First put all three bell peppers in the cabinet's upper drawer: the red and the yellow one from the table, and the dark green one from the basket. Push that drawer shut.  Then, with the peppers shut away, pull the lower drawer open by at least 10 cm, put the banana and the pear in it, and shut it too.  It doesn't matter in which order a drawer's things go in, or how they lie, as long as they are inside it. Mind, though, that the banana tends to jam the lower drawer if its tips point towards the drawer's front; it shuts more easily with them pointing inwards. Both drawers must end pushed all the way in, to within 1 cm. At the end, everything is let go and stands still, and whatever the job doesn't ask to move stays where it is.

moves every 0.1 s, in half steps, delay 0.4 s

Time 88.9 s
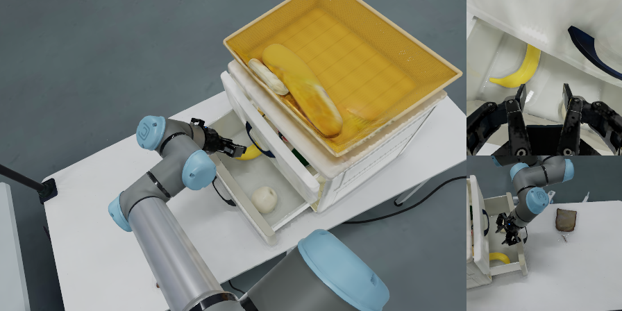C565 R468715352551583524422532555053

R501492498
hold
hold
hold
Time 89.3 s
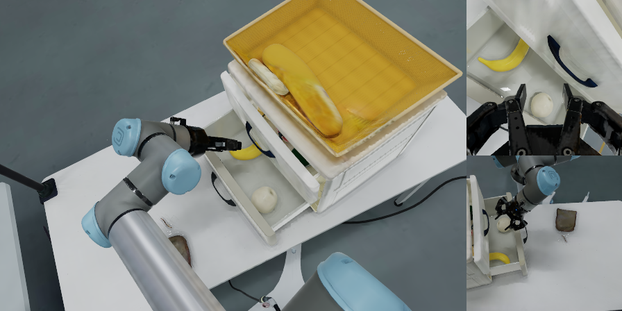C565 R467700346556579527418547532053

R481522488494490493500
R440576462481464478500
R397638422463432456500
R386670394454412442500
R407654390456416442500
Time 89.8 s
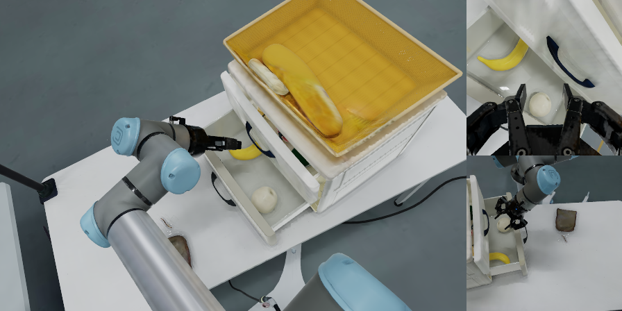C565 R467699345556579527418548531053

R445604419469440458500
R476548461486472480500
R495512492496492494500
hold
